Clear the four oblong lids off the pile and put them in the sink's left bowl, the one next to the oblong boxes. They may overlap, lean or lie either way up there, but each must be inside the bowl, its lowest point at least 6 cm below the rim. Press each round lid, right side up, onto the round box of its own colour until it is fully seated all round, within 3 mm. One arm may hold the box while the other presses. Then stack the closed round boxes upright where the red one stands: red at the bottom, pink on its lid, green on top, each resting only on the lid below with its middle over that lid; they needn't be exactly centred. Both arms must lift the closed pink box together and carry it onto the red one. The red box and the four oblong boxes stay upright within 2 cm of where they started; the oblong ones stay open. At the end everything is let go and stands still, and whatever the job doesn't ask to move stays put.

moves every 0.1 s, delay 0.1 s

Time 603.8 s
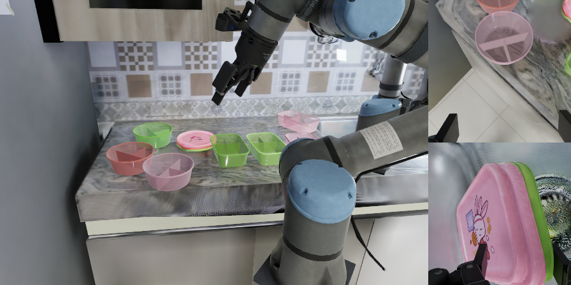C524 R674645550444581518577559476060 L506547418461587529560500580087

R501535498494500482500
R500500500500500500500
R500500500500500500500
R500497499
R500494500
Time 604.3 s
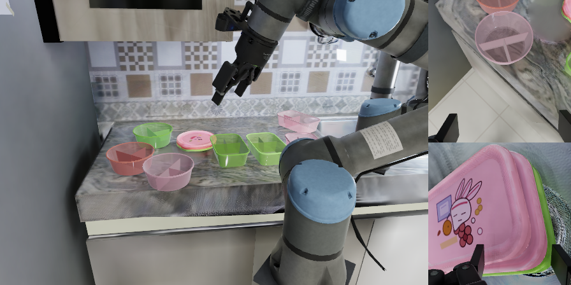C524 R675649551454587517584549476062 L506547418461587529560500580087

hold
hold
hold
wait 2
R503487499 L497500507
R506474498 L494501514
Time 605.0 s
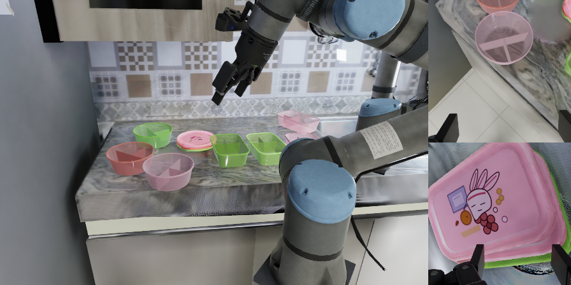C524 R675648551453587517583550476062 L506547418461587529560500580087

R509455498 L493503519500501500500
R508448498 L493504519500502499500
R496446497502494500500 L492506520501503499500
R483452496504488501500 L492507521501503499500
R469461496506482502500 L492509521501503500500
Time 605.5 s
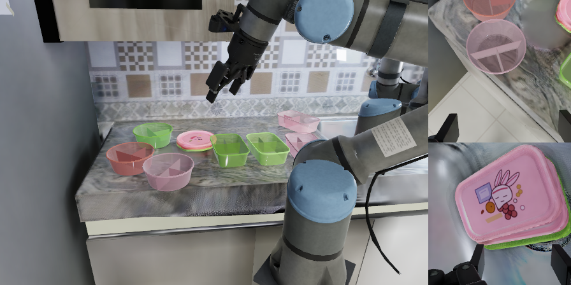C524 R676629550452586516584550480062 L503548427462587531562499578087

R464466496507480503500 L493511522501504499500
R459472495507479503500 L492513521501506499500
R458475494507479503500 L492514522502507499500
R457478494506480503505 L493516521502507499500
R457479494506480503505 L494517521502507499500
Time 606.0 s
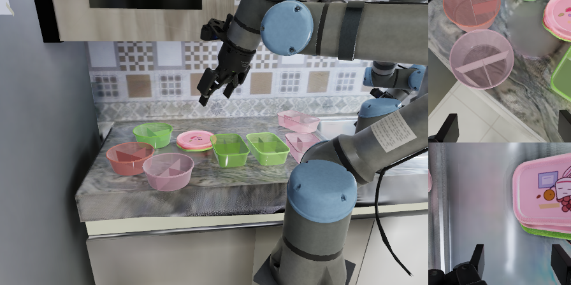C524 R659614548445583508583554512062 L499553436466587536568497573087

R456480494506480503507 L494518521502508499494
R456481493507479503500 L494519521502509499494
R454482493507479503500 L494520520502509499493
R453482492507479503500 L494520519502509500500
R451483492506479503500 L494520520502509500500
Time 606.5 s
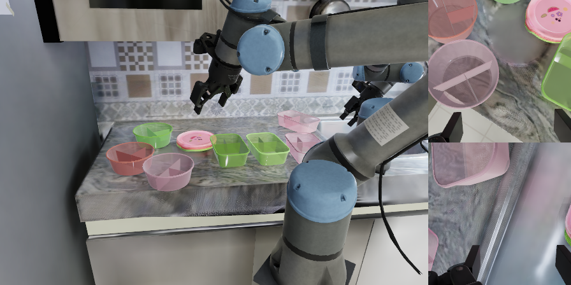C524 R639605545440580498571555544069 L496561446472586543577494564081

R451484491506479503500 L495520520501510500500
R448486490506480503500 L495521520501510499500
R447487489507480503500 L495521519501510500500
R444488489507480503500 L495521520501509500500
R443489489507479503500 L495520520501509500500
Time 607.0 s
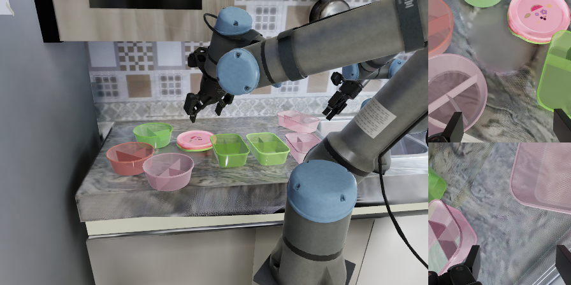C524 R615598541439578486550552570069 L493570455479585549586492551080

R440491488506480503505 L495520521500509500500
R440492488506480503505 L494520520500509500500
R439495488506480503505 L494519521500509501495
R439496489506479504500 L494518521501509501495
R438497491506479504500 L495518522500509502495
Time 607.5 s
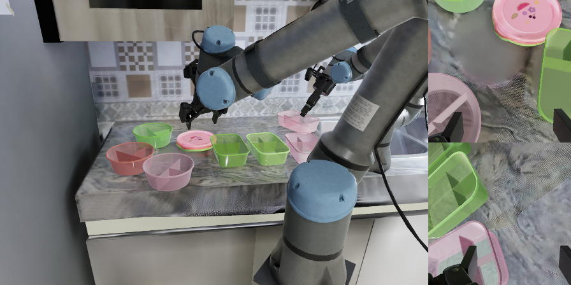C524 R588594535441577474522545586075 L490579464485584551592493538078

R438498492506479504500 L494518521500509501500
R439500494506480503500 L494517522500509502500
R440502495506480503500 L493517522500509501500
R442504497506480504500 L494517522499509502500
R443505498506479504500 L494517522499509501500
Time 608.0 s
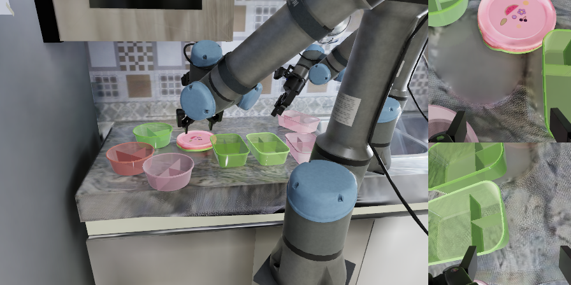C524 R559594532447577463490537592075 L487588474491584553597495525075

R446506501506479504500 L494517522499509502500
R448507502506479504500 L494517522500508502500
R451508505506480504500 L494517522500508502500
R452509505506480504500 L494516522499509501500
R455509508506479504500 L494516523499509501500
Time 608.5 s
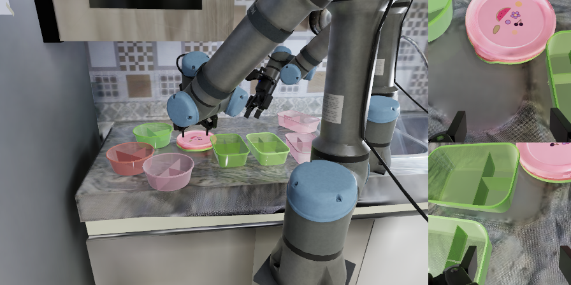C524 R535597533456577455457527587075 L484595483495584553599498512075

R456510509506479504500 L494516522499509501500
R458510510506479503500 L495516522500509502500
R459511510506480503500 L494515522500510501500
R460512512506479503500 L495515522500510501500
R461512513505479504500 L494515522499510500500
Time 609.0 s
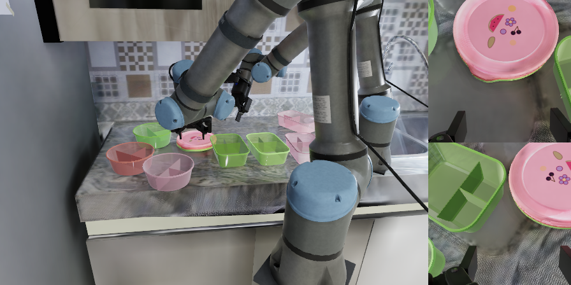C524 R515602537468580449430516570075 L481602493501585553600500497075

R462512514505479504500 L495515521499509500500
R463513514506480504500 L495514521500509500500
R463514515506480504500 L496515519500509500500
R464515515506479504500 L496515519500510500500
R466518516505480503500 L497516515500508499500
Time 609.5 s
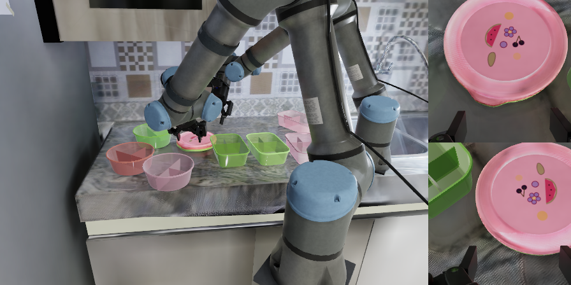C524 R497608543479583448410505544075 L478609503509585552598500482075

R468521515505481503500 L498517512500506499500
R481515510503488502500 L499511506500503499500
R493506504501495501500 L500505503
hold
hold
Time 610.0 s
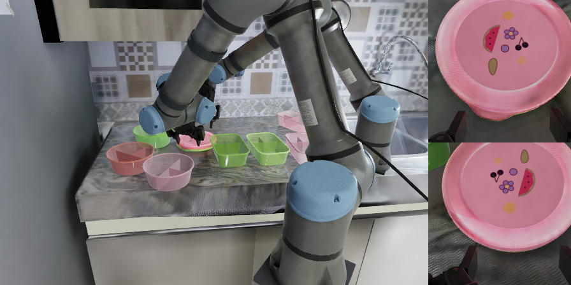C524 R487614548487585449403500525075 L477614507513585551597499475075

hold
R506504497500507500500 L496505503500507500500
R511509495500513500500 L493509505500514500500
R511513494500514500500 L492514506500515500500
R508514496500511500500 L495514505500511500500
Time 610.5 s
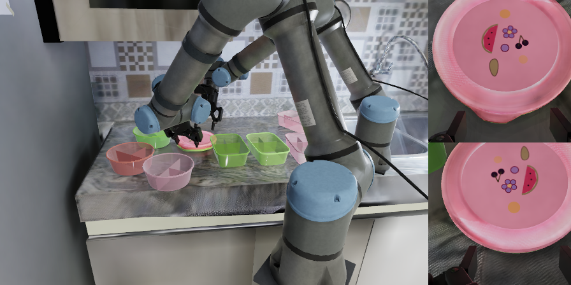C524 R490616546482585450406500535075 L475616508519585549594500465075

R503511497500506500500 L498513503500505500500
R501508497 L499509502
R498503497 L501505502
R498503495 L502502504
R498502495 L503500505
